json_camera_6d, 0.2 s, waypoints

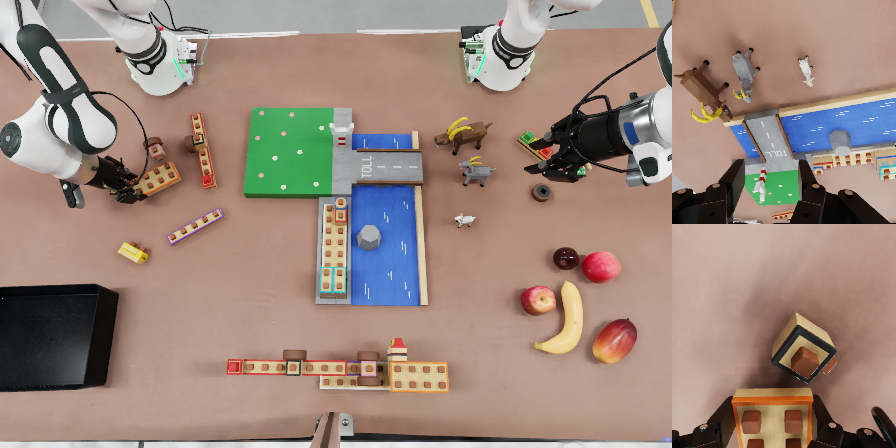R -556 -102 1130, 25 19 95, -50 -82 29, 63. L 394 -131 796, -42 10 90, -29 93 -24, 49. Camera 1047, -2 -33 -94
{"right": {"position": [-0.556, -0.102, 1.130], "rotation": [-0.830, 0.546, 0.113, -0.497, -0.816, 0.294], "gripper": 0.063}, "left": {"position": [0.394, -0.131, 0.796], "rotation": [0.860, 0.364, 0.357, -0.292, 0.926, -0.239], "gripper": 0.049}}

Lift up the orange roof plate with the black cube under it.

{"right": {"position": [-0.562, -0.112, 1.102], "rotation": [-0.834, 0.542, 0.102, -0.496, -0.818, 0.293], "gripper": 0.023}, "left": {"position": [0.394, -0.131, 0.796], "rotation": [0.860, 0.363, 0.358, -0.290, 0.926, -0.241], "gripper": 0.048}}
